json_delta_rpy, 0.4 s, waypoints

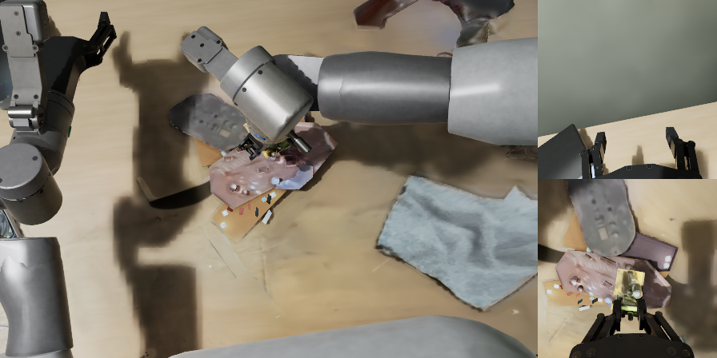R 408 -16 112, 18 -3 -98, 60 -79 13, 19. L 566 216 209, 94 -16 -30, -16 -99 1, 72. Camera 122 25 920, 27 -4 -96, -14 -99 0

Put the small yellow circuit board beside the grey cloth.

{"right": {"position": {"x": -145.0, "y": -70.4, "z": -35.0}, "rotation": {"roll": 2.0, "pitch": 4.2, "yaw": 27.2}, "grip": 0.00}}
